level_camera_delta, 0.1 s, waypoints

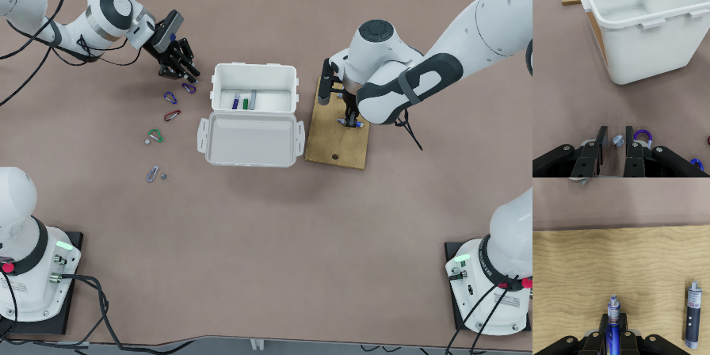R 231 1098 660, 0 100 -1, 20 1 98, 13. L -202 1098 807, 62 74 -26, -38 0 -92, 23. Camera 1123, 1 91 41, 100 -1 0

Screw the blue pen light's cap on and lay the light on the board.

R500504502500500500514 L500508500501501500501
